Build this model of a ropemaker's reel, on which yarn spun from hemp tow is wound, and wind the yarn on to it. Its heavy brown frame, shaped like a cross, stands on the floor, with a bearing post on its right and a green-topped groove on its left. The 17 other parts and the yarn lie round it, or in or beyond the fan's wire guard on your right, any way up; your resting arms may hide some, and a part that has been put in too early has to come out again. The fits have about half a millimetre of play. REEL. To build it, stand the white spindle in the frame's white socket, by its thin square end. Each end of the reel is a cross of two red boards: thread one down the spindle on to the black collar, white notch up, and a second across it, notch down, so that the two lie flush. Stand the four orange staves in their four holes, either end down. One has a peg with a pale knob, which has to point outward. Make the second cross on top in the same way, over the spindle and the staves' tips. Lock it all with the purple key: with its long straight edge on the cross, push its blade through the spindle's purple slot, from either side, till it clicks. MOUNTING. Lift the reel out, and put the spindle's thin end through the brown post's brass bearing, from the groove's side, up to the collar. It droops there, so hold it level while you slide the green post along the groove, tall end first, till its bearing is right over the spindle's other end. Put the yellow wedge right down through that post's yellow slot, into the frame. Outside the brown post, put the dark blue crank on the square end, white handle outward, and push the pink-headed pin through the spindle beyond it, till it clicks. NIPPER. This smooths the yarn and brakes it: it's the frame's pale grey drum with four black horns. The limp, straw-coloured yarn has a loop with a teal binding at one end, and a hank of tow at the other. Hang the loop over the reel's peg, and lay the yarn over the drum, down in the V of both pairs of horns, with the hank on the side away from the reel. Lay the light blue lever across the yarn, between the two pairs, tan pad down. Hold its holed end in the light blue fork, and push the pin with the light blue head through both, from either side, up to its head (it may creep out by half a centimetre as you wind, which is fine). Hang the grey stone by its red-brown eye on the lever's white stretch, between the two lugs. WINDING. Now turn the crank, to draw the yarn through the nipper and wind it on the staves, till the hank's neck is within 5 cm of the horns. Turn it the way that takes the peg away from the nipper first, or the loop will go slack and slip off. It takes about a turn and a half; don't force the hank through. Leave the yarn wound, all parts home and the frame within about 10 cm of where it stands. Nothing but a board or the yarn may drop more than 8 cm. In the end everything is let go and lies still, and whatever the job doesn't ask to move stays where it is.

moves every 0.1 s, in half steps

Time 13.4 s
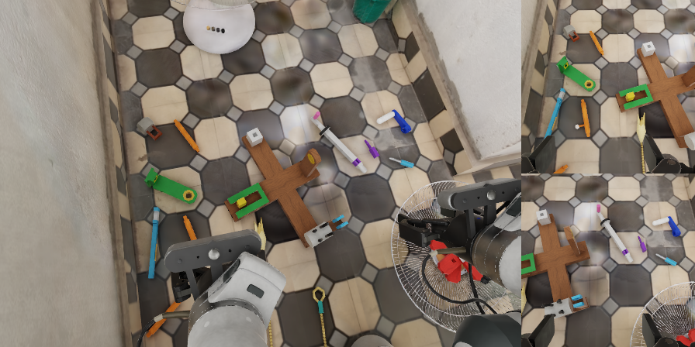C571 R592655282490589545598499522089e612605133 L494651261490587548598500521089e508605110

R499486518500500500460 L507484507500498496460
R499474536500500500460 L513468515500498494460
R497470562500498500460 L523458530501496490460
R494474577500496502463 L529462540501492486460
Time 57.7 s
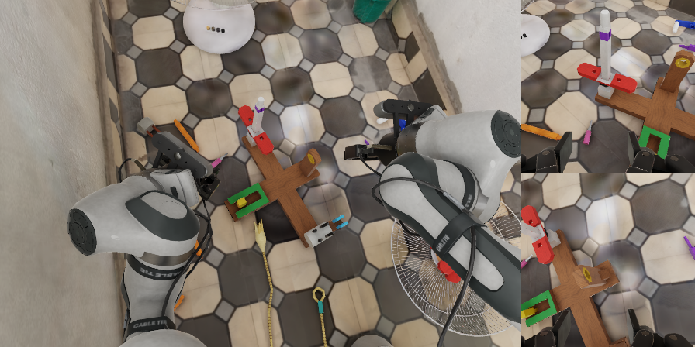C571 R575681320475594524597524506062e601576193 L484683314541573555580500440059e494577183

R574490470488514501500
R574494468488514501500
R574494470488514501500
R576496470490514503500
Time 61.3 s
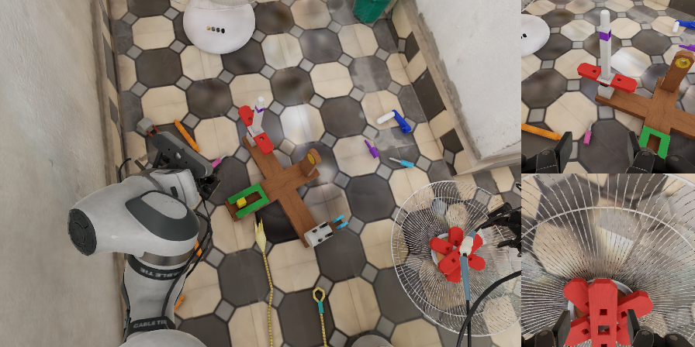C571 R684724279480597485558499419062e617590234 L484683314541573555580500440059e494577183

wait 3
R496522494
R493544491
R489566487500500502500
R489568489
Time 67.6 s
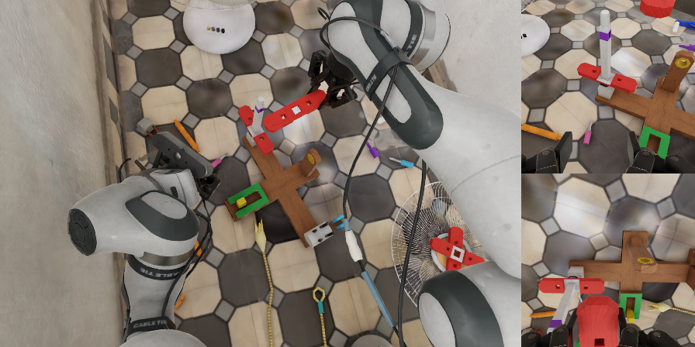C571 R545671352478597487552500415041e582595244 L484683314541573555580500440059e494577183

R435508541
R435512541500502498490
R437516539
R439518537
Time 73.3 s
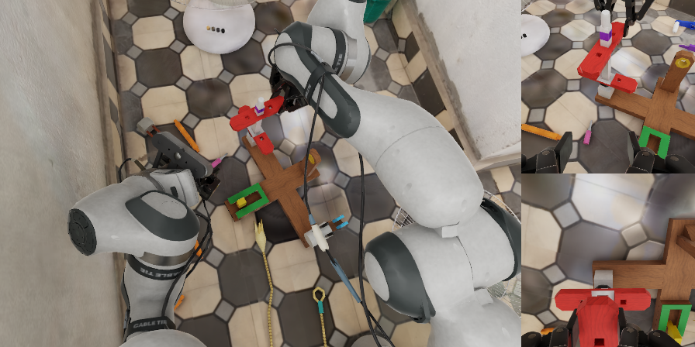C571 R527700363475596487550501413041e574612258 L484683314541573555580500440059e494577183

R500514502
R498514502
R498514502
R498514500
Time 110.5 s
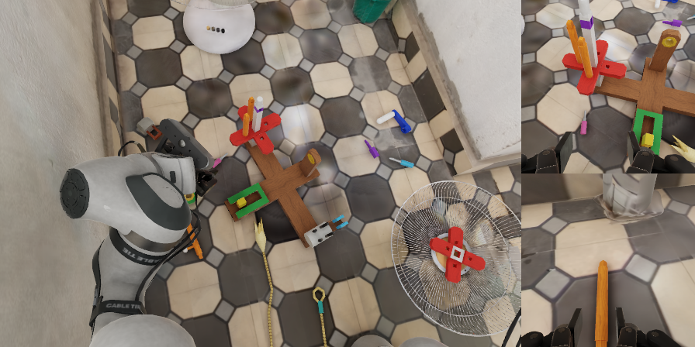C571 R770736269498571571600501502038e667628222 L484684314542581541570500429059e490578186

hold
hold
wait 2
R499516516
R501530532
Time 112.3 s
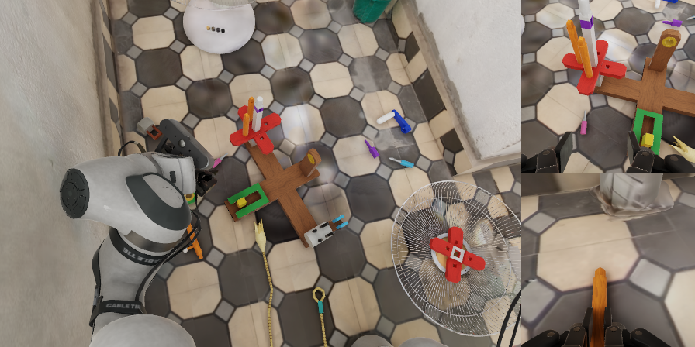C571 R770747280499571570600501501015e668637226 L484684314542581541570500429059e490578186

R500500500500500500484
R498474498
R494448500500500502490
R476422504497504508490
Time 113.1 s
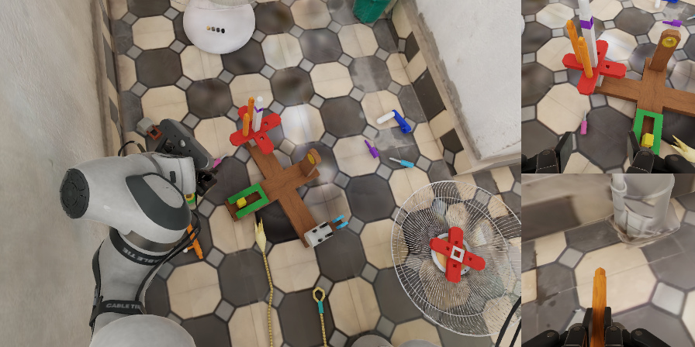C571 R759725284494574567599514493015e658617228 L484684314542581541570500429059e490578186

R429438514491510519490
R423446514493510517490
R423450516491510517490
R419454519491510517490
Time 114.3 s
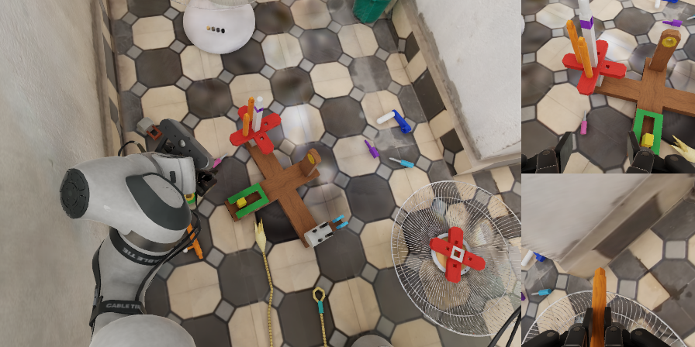C571 R708698298479579557582547466015e626586220 L484684314542581541570500429059e490578186

R411476519491512515490
R411478519491510513490
R411478519489510515490
R413482521489512515490
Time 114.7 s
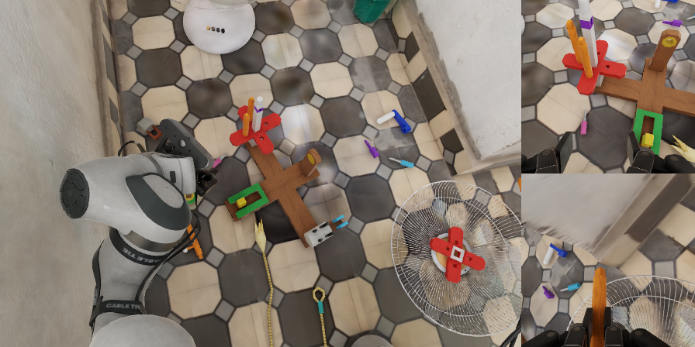C571 R690693302474580554573553456015e617581213 L484684314542581541570500429059e490578186

R413482521489512515490
R409484521489510515490
R411484521489510513490
R413486521489512513490
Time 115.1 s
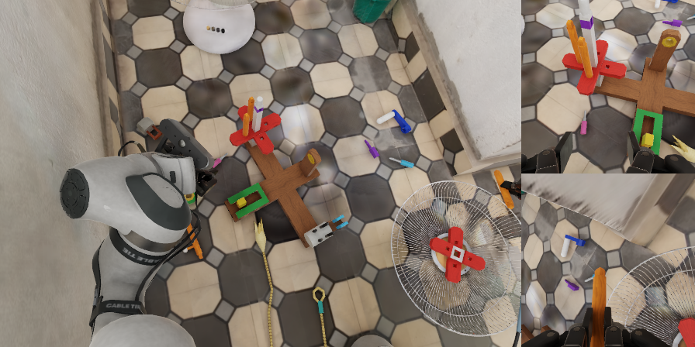C571 R671690307469581550562557446015e611578207 L484684314542581541570500429059e490578186

R409488521489512513490
R409488521489512513490
R412488523489512513490
R411490521489510513490
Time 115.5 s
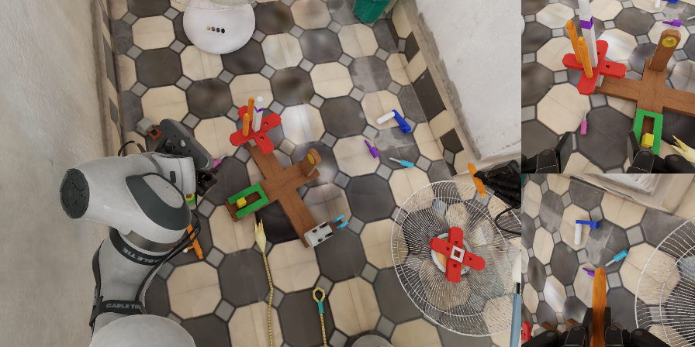C571 R652687313464581546551559437015e607577202 L484684314542581541570500429059e490578186

R413492521487510513490
R413494521487512513490
R410494523489512513490
R410494523489512513490
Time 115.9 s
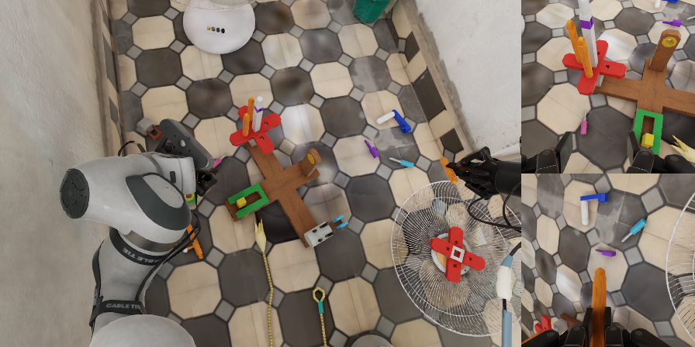C571 R633686317459581542539557428015e604577200 L484684314542581541570500429059e490578186

R412494523489512513490
R412498525487512513490
R410498523489512513490
R410500525489510511490
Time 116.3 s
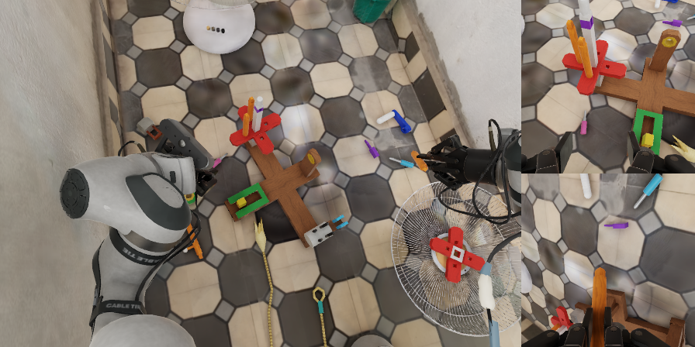C571 R614685322454580538527553420015e601576201 L484684314542581541570500429059e490578186

R412500525487512511490
R412502525487512513490
R414502527487512513490
R414506527487510513490
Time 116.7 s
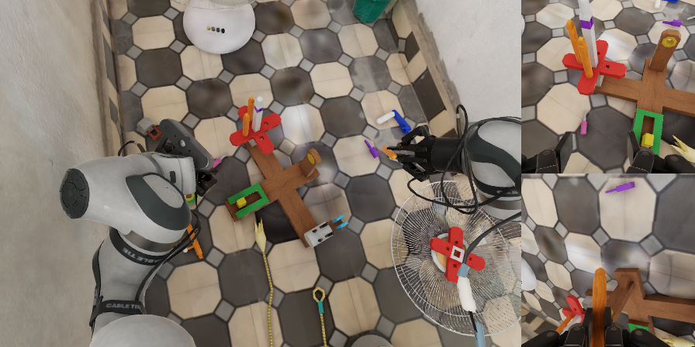C571 R595686327450580534515546413015e600577204 L484684314542581541570500429059e490578186

R412504529487510511490
R410506529487512511490
R412508527487512511490
R412510527487510511490
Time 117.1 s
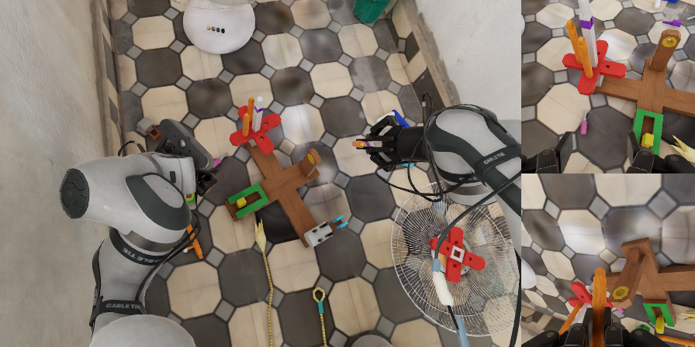C571 R576687332445578530504538408015e597578209 L484684314542581541570500429059e490578186

R414512529487510511490
R412512529487512511490
R410514529487512511490
R412516527485510511490
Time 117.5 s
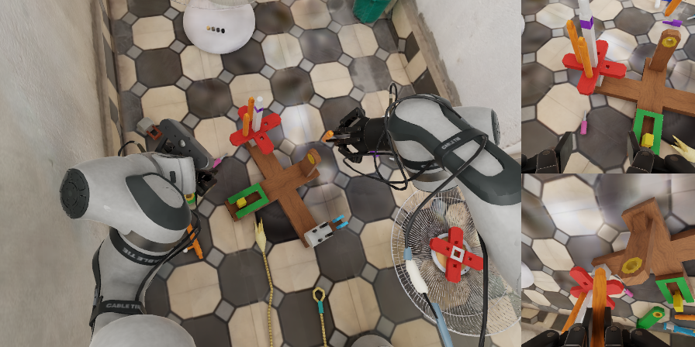C571 R557690337441576526494528404015e595580218 L484684314542581541570500429059e490578186

R412518529485510511490
R414520529485510511490
R414522529487512511490
R414526527485510509490
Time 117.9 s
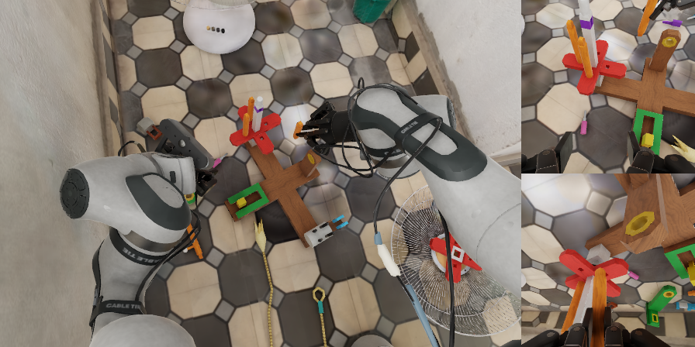C571 R539694342437574522484515402015e591584228 L484684314542581541570500429059e490578186

R416532527485510509490
R420536527485510509490
R426540526487510509490
R443532521489508507490
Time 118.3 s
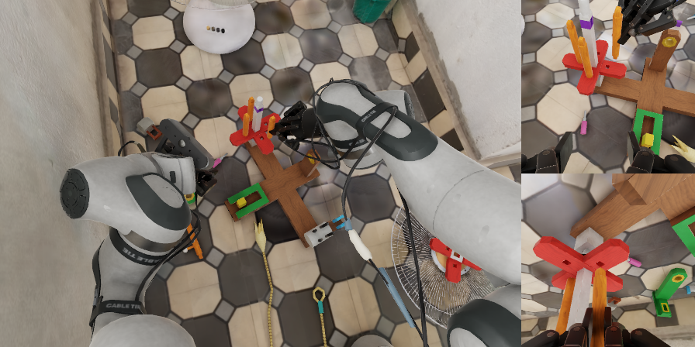C571 R523702346433572518477503403015e587589238 L484684314542581541570500429059e490578186

R459524517493506507490
R483508507
R494502502
hold
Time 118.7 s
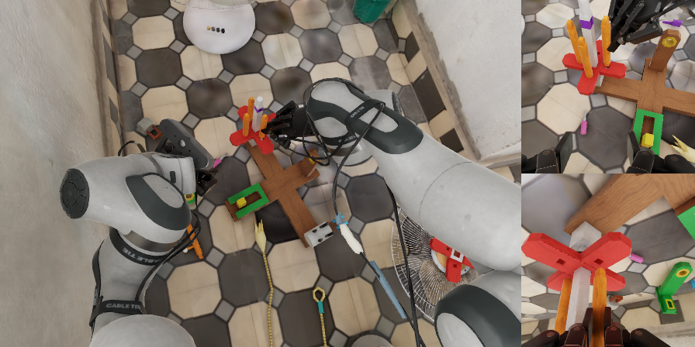C571 R519705348432571517475500403015e586592241 L484684314542581541570500429059e490578186

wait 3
R502502500
R504508502
R504512502
R502512502
R500506502
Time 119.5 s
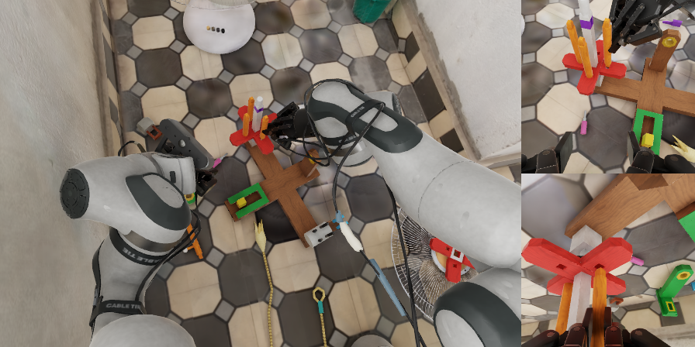C571 R520706348432571517475500403015e586593242 L484684314542581541570500429059e490578186

hold
R498506502
R498512502
R500516502
R500514502
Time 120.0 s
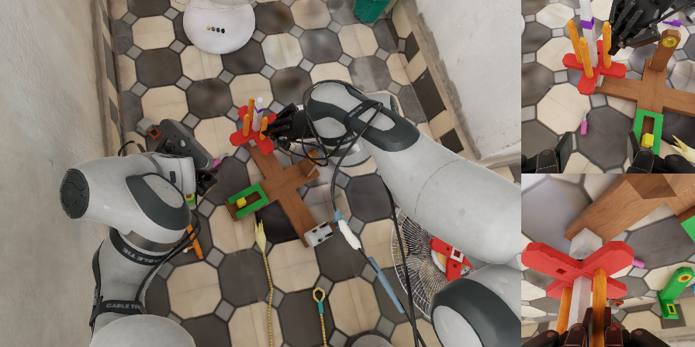C571 R520708348432571517475500403015e585593243 L484684314542581541570500429059e490578186

R500512500
R500514500
R500514500
R500512500
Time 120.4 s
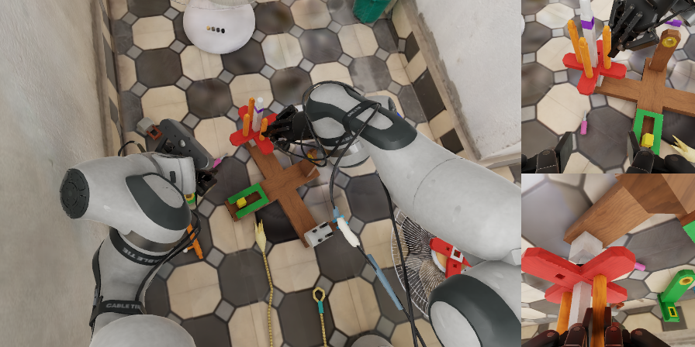C571 R520710348432571518475500403015e585594244 L484684314542581541570500429059e490578186

R500506500
R500504500
hold
hold
R500502500500500500514
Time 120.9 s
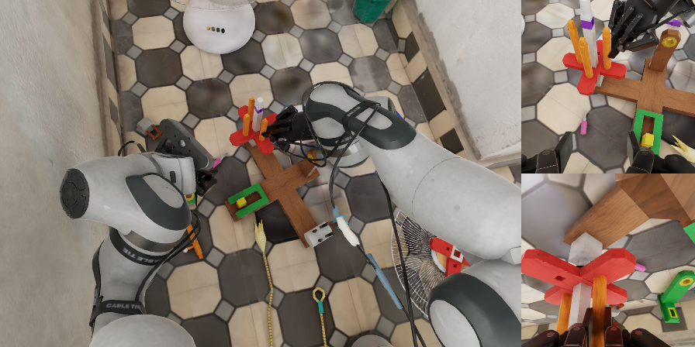C571 R520711348432571517475500403015e585594244 L484684314542581541570500429059e490578186

R500500500500502500510
R500500500500502500510
hold
R516484495 L497514488492492499478
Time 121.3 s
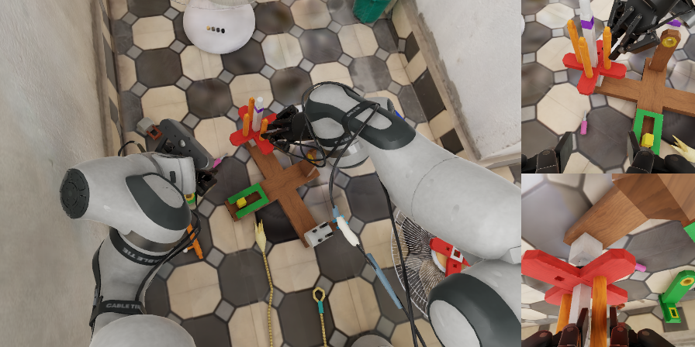C571 R520711348432571518474500403025e586594243 L484684314542581541571498430058e490578186

R531468491 L494528476482484497478
R547454486506492498500 L491544463472478498481
R549452482512486495500 L489548459466474499491
R539470485519480492500 L486554455464472501500
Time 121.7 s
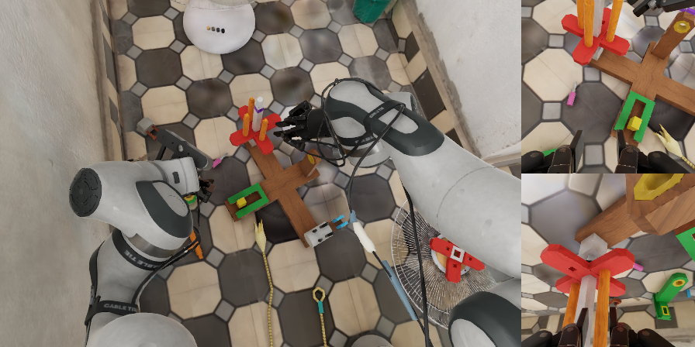C571 R528702346432571518482508402025e589589238 L482693306537588530582484445037e490578187

R527486486527474492500 L486552457466470501500
R521494490529470490535 L488552457468470503500
R523492492529472490535 L488552455468470503500
R523486492529472490531 L486550457466468505500
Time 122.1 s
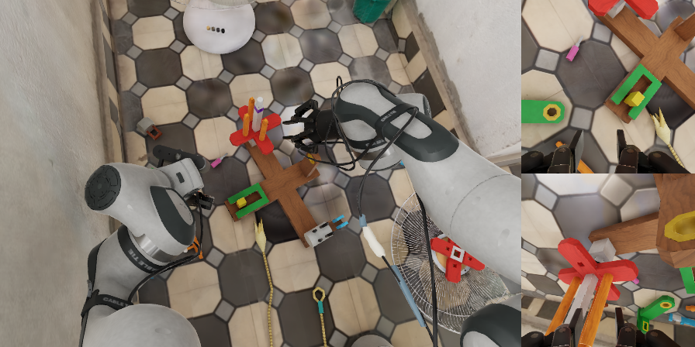C571 R533700345434572520505530405042e590587235 L480704296531594516592475471038e489578190

R523488488529470490523 L486550455466468507500
R523490490529470490514 L486550457469470509500
R523490490529470490505 L488552457471468508500
R523490490529470490500 L486552455471466510500
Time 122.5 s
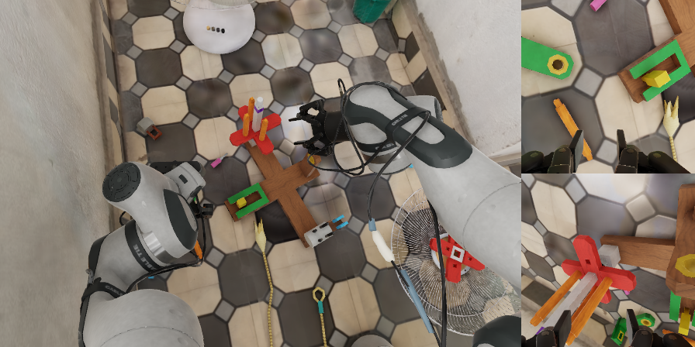C571 R538698344435573521529550418060e591585231 L477715287523597501597477501038e489580194

R523488488529472490500 L486550455471468510500
R523488490529472490500 L486550457473468512500
R523488490529470488500 L487550459473468514500
R521490490529470488500 L487550459473470516500
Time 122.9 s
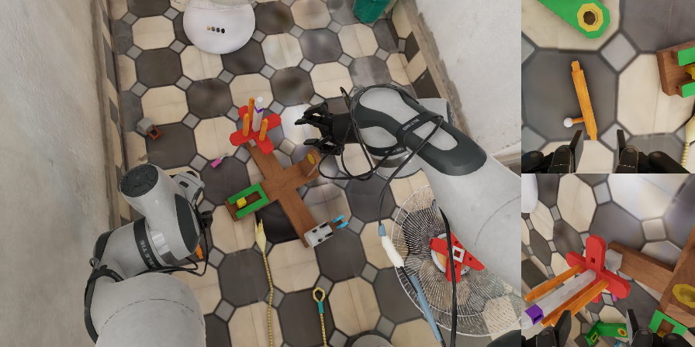C571 R542696342436573523550562440060e593584228 L475726277516598486595489528038e488582200

R523490490527470488500 L489546459475470516500
R525490490527470488500 L490534473483478511500
R525488490527470488500 L493522483489486507500
R523488488527470488500 L495508492494492504500
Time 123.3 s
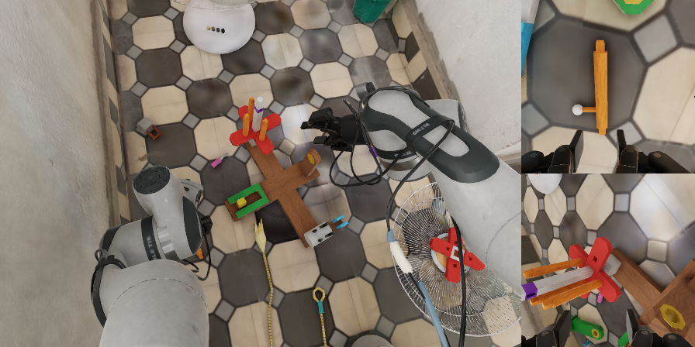C571 R547694341437574524567567468060e593582225 L473733272511597478591499542038e488584205

R523488488527470488500 L496502496
R523488490529470488500
R523490490527470488500
R525490490527470488500
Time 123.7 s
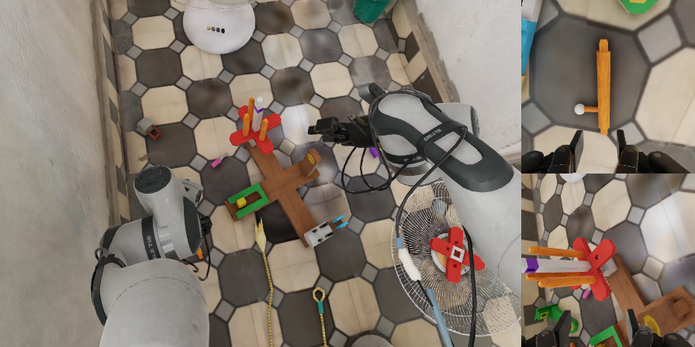C571 R552692339439575526577564499060e594581221 L473733272511597477590500543038e488584206

R523488490527470488500
R523488490527470488500
R523490488527468486500
R523490490527468486500
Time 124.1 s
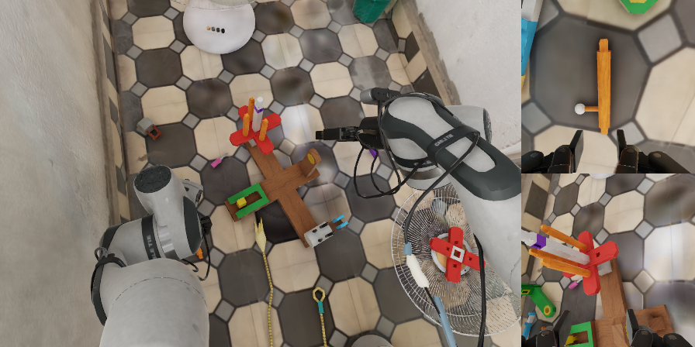C571 R556690338440575527580552530060e595580218 L473733272511597477590500543038e488584206

R525488490525470486500
R525488490525470486500
R523488488527468486500
R523490488527468486500
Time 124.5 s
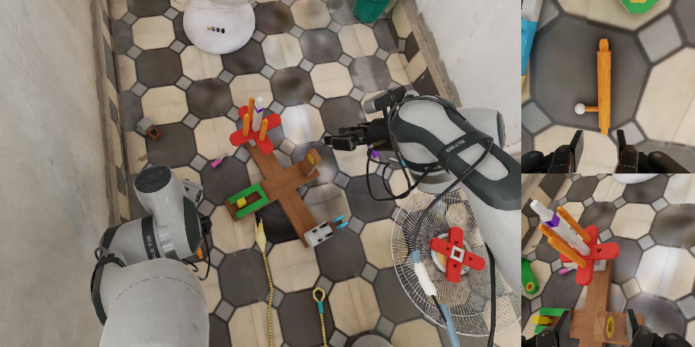C571 R561687336442576528574534558060e595579214 L473733272511597477590500543038e488584206

R523490490525470486500
R523488490525470486500
R523488490525468486500
R523490488523470486500
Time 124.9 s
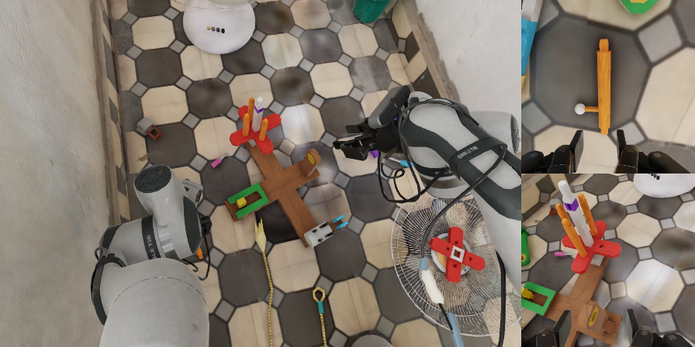C571 R566685335443577530560514579060e596578211 L473733272511597477590500543038e488584206

R521490490523472486500
R515492491517480491500
R511494493511486493500
R506498496506494498500
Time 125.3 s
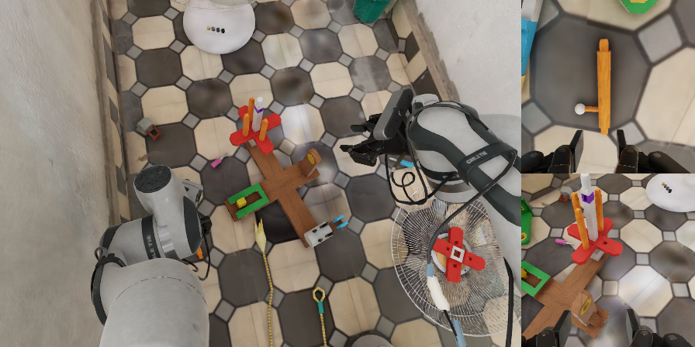C571 R569684334444577531549500587060e596577209 L473733272511597477590500543038e488584206

hold
hold
hold
hold
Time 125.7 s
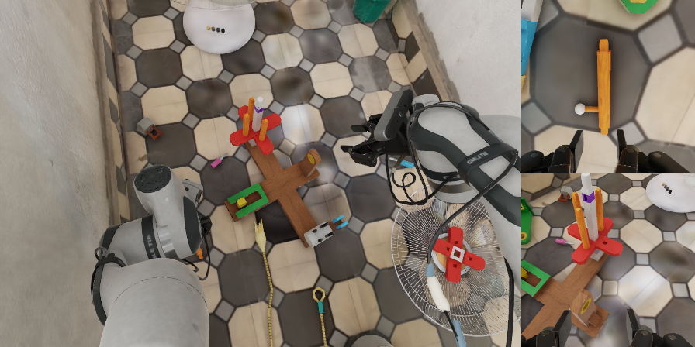C571 R569684333444577531549500587060e596577208 L473733272511597477590500543038e488584206

hold
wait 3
L504522496
L507542491
L511562487
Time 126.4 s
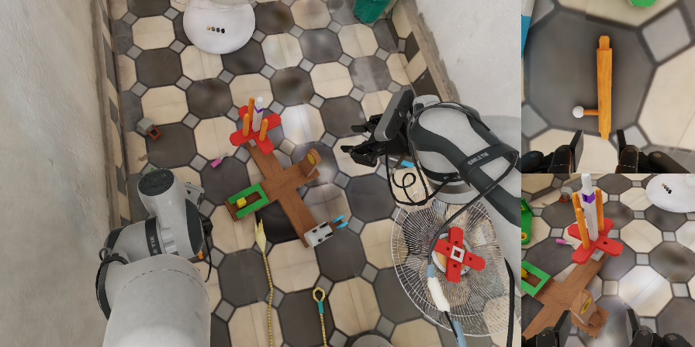C571 R569684333444577531549500587060e596577208 L473738270510597476590501543038e488586209

L513564487502502498500
L509548491
L506536496
L502514500
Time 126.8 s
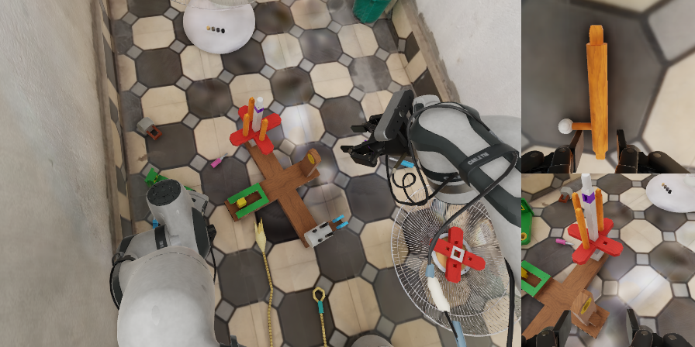C571 R569684333444577531549500587060e596577208 L475748268511596476591500542038e488589215

hold
L500498500502500500461
L502500500502500500461
L502500498502500500464
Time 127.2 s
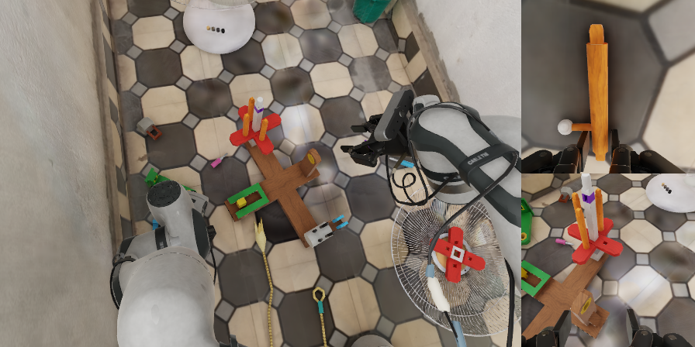C571 R569684333444577531549500587060e596577208 L475748268511597477591500542021e488589215

L500500500500500500474
L500500500500500500483
L500500500500500500484
L500500500500500500484
R496494496488504501478 L500478500
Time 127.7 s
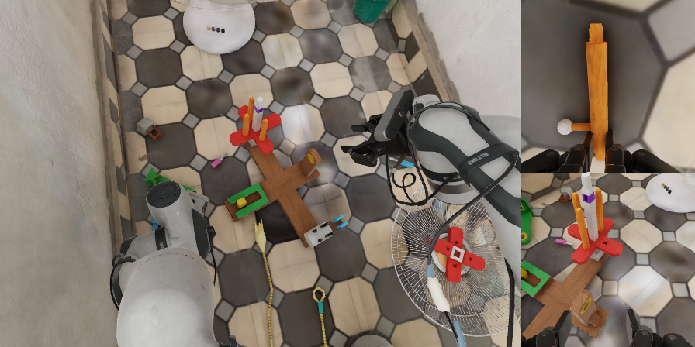C571 R569684333444577531549500587060e596577208 L475748268511597477591500542016e488589215

R493488491478508504478 L502458500
R489478485466510503481 L516440505501514492490
R488476481460514503491 L531442510501526484490
R488476481456514502500 L544450519502532478490
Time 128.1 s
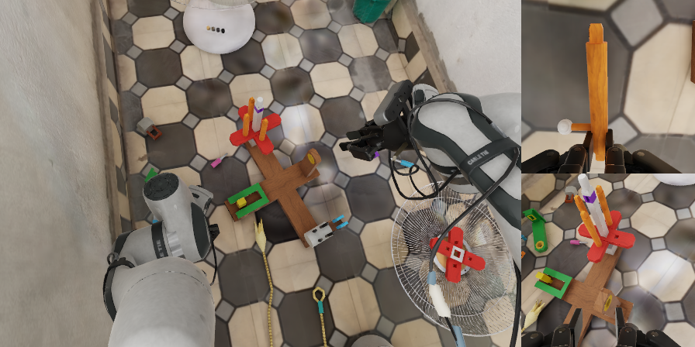C571 R566679329444581516557524578038e596577209 L479736270515596476595492529016e489585207

R489476483456516504500 L546454524504534476490
R489478483456516502500 L548456522506534473490
R489476483456516500500 L550456520506536473490
R487476483455516496500 L548456522506536473490
